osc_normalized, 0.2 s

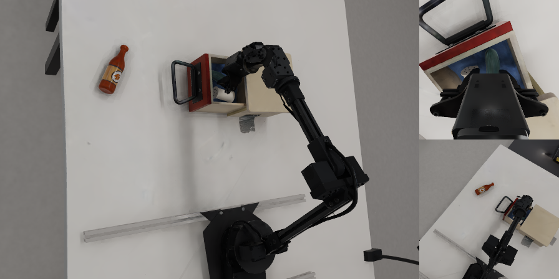R 380 35 81, -1 -1 -100, 91 -42 -1, 29. Camera 148 501 766, 11 -51 -85, -6 -86 51

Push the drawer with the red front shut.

[-0.018, 0.080, 0.124, -0.038, 0.024, 0.120, -0.02]
